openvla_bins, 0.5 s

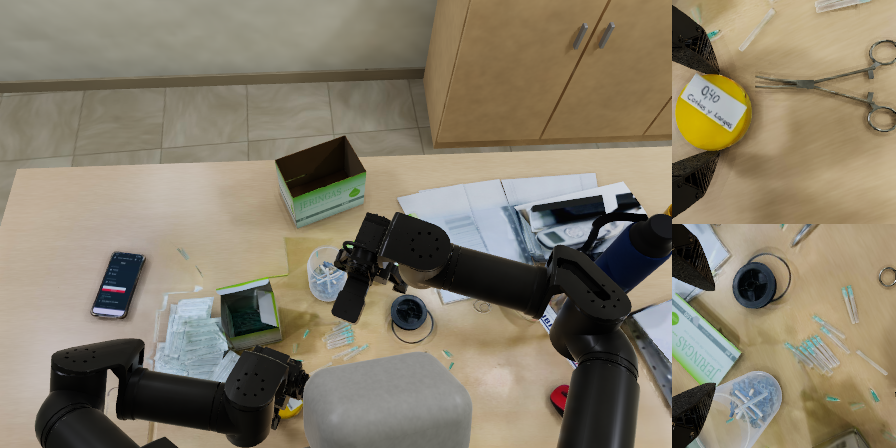R 74 116 1146, 7 34 94, -92 -34 19, 92. L -106 367 1162, 1 49 87, -36 81 -45, 78. Camera 1196, -1 -49 -87

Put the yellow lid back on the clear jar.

156 147 144 105 136 169 255 130 100 101 128 127 128 192
